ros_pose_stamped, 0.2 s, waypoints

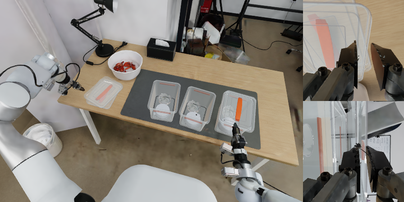R 526 -264 164, 99 15 0, 0 0 100, 10. L 580 582 102, 37 -13 -92, 31 95 -1, 19. Camera 37 7 924, 56 16 -81, 26 -97 -1
right_pose: {position: {x: 0.5256, y: -0.2643, z: 0.1643}, orientation: {x: 0.463, y: 0.536, z: 0.536, w: 0.459}}
right_gripper: {position: 0.0105}
left_pose: {position: {x: 0.5802, y: 0.5822, z: 0.1024}, orientation: {x: 0.154, y: 0.968, z: -0.034, w: 0.194}}
left_gripper: {position: 0.0186}

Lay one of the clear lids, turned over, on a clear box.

right_pose: {position: {x: 0.5265, y: -0.2625, z: 0.1491}, orientation: {x: 0.462, y: 0.534, z: 0.538, w: 0.460}}
right_gripper: {position: 0.0000}
left_pose: {position: {x: 0.6543, y: 0.5721, z: 0.0741}, orientation: {x: 0.154, y: 0.968, z: -0.033, w: 0.194}}
left_gripper: {position: 0.0195}
